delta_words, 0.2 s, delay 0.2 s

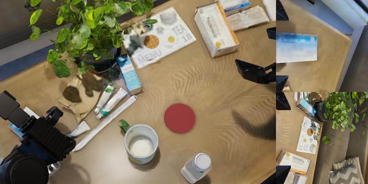R 253 635 378, -55 59 59, 72 -2 70, 108. L -276 826 228, -40 86 32, 61 -1 79, 108. Camera 882, 0 92 38, 100 0 0

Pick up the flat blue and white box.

L left 2 down 15 near 1 tipnear 1
